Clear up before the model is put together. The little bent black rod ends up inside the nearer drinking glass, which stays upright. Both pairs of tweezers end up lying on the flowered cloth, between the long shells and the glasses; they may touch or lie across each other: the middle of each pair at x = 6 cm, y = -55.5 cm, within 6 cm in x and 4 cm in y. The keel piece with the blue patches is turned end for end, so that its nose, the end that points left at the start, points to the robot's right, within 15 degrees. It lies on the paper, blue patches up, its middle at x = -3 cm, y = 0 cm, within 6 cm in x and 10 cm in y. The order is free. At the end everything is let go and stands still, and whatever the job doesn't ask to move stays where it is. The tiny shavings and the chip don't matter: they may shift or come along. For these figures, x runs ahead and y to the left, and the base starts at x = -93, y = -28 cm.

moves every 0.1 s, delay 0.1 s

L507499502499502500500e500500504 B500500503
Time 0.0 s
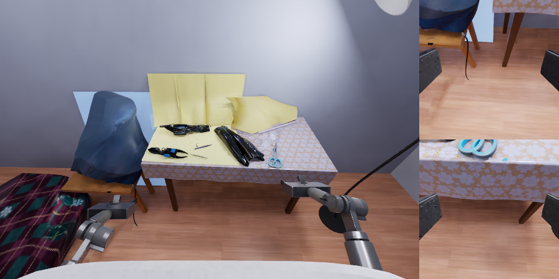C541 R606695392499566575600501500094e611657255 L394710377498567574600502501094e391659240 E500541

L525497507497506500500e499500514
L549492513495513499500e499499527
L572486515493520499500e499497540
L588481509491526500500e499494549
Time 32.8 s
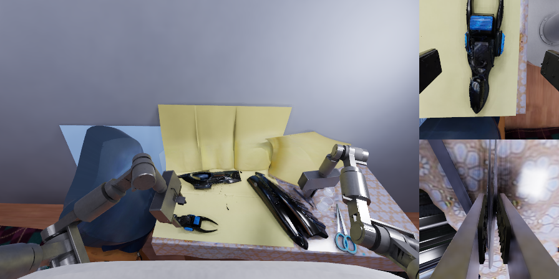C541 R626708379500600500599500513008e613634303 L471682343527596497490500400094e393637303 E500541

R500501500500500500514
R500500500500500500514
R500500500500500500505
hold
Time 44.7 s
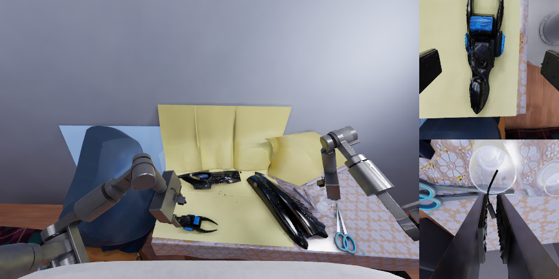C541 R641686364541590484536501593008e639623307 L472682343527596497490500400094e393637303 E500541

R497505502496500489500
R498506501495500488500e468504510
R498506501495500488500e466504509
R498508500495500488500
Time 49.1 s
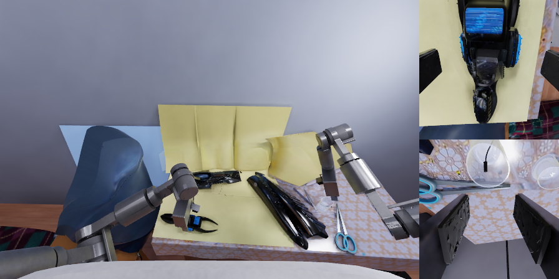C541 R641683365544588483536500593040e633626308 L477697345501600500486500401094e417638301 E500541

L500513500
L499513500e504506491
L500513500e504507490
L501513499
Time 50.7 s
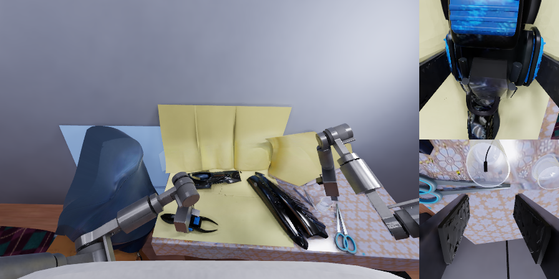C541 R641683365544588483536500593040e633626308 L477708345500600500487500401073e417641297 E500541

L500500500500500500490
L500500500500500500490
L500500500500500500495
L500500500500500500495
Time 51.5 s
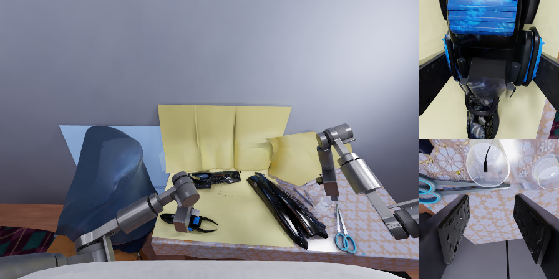C541 R641683365544588483536500593040e633626308 L476707345500600500487500401069e417641297 E500541

L505498503
L505498502e507499499
L504498502
L503499502
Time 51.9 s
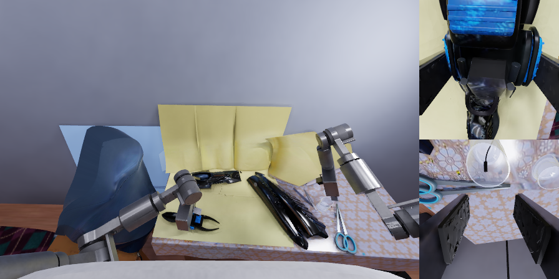C541 R641683365544588483536500593040e633626308 L478706346500600500487500401069e419640298 E500541

L503499502
L503499502
L503499502
L503499501
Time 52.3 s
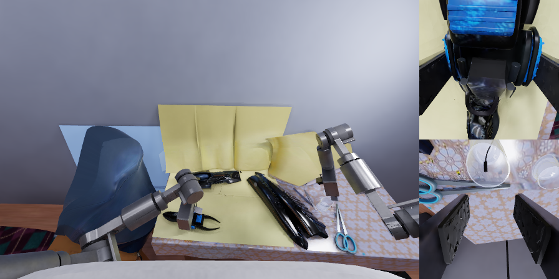C541 R641683365544588483536500593040e633626308 L479706347500600500487500401069e421639298 E500541

L502499501
L501495501
L500490500
L500494500
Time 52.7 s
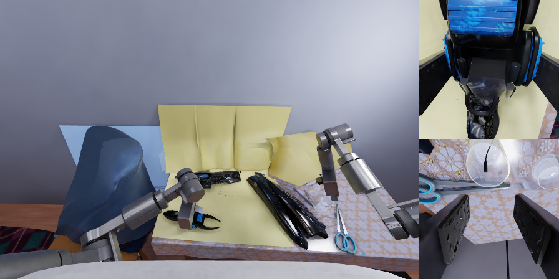C541 R641683365544588483536500593040e633626308 L480704347500600500487500401069e421639299 E500541

hold
hold
hold
L500499500500491500500
L500500500500481500500
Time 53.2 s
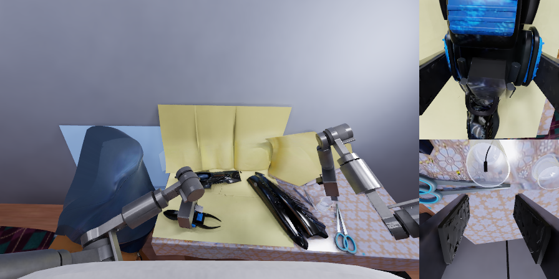C541 R641683365544588483536500593040e633626308 L480703347500600500490500401069e422639299 E500541

L500501499500467500500
L500500499500456500500
L501500499500454499500e508503492
L501501499500454499500e505502495
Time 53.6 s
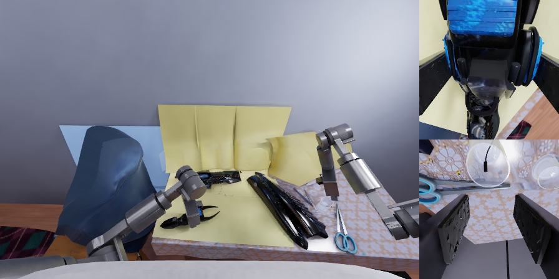C541 R641683365544588483536500593040e633626308 L480702348500600500543500410069e427641294 E500541

L501500500500455500500
L500500499500453500500
L501500499500453500500e510501493
L501501499499453500500e506500496
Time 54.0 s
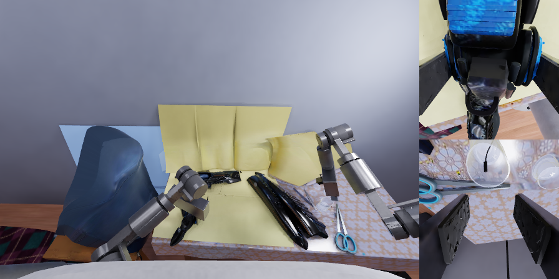C541 R641683365544588483536500593040e633626308 L480703348500600501592500462069e433642289 E500541

L500500500500455500500
L499500500500454500500
L500501499500453500500e509500493
L501501499500453500500e499500500
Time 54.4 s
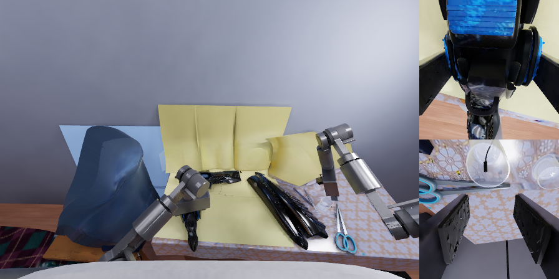C541 R641683365544588483536500593040e633626308 L480703348500600501594500533070e438642286 E500541

L500500500500455500500
L499500500500454500500
L500500499500453500500e497500502
L500500499500454500500e495500503
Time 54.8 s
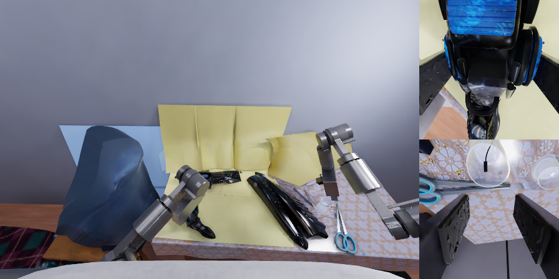C541 R641683365544588483536500593040e633626308 L480703348500600500547500588070e439642285 E500541

L499500501500466500500
L500500501500478500500
L500505500500488500500
L500509499e485502507
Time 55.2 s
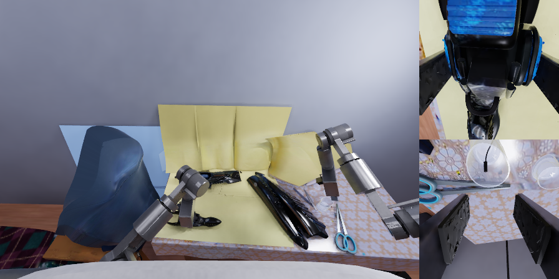C541 R641683365544588483536500593040e633626308 L480703348499600500503500600070e438642285 E500541

L500510499e480502511
L499511500
L498508501
L500505500e486499509
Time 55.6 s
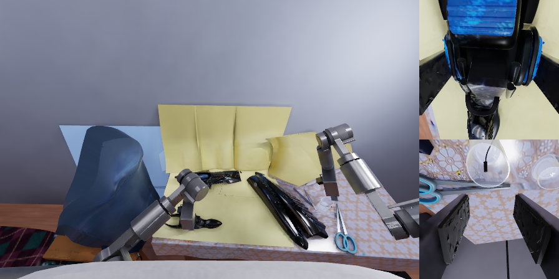C541 R641683365544588483536500593040e633626308 L480707347500600500502500600070e434643287 E500541

L500502499500500500525e487499510
L499500500500501500525
L500500500500500500510
hold
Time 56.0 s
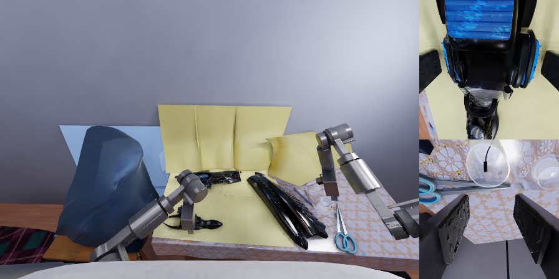C541 R641683365544588483536500593040e633626308 L480708347500600500502500600094e431643290 E500541

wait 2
L499494500
L500489500
L500487501e490495513
L500486501e486494516
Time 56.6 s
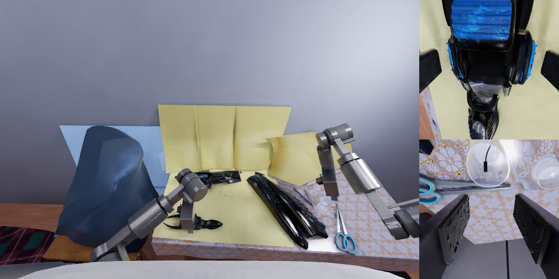C541 R641683365544588483536500593040e633626308 L481705347500600500502500600094e430642290 E500541

L500486500
L500486500
L500486500
L500486500e493494511
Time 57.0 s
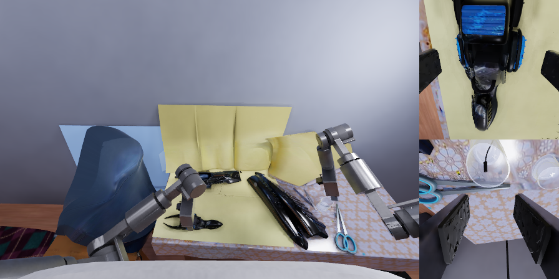C541 R641683365544588483536500593040e633626308 L480699347500600500502500600094e427640295 E500541

L500487501e492493512
L498487502
L499486500
L500486500
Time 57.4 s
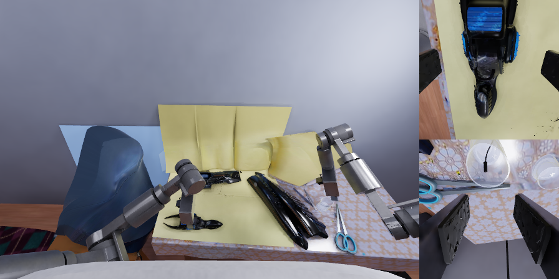C541 R641683365544588483536500593040e633626308 L480693347500600500502500600094e426638298 E500541

L501492500
L500498500
hold
hold
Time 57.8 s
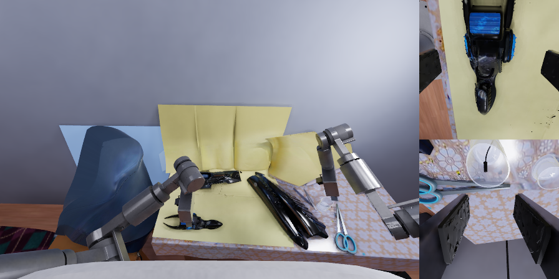C541 R641683365544588483536500593040e633626308 L480691347499600500502500600094e426638299 E500541

hold
hold
hold
hold
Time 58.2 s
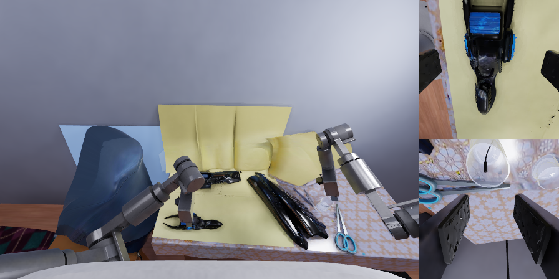C541 R641683365544588483536500593040e633626308 L480691347499600500502500600094e426638299 E500541

hold
hold
hold
hold
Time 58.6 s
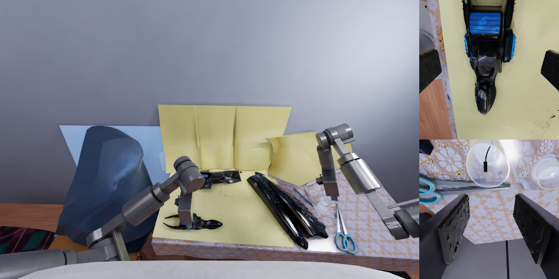C541 R641683365544588483536500593040e633626308 L480691347499600500502500600094e426638299 E500541

hold
hold
hold
hold
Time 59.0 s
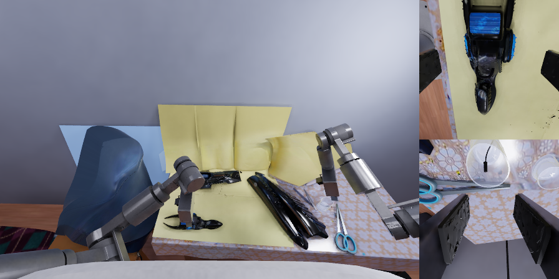C541 R641683365544588483536500593040e633626308 L480691347499600500502500600094e426638299 E500541

done
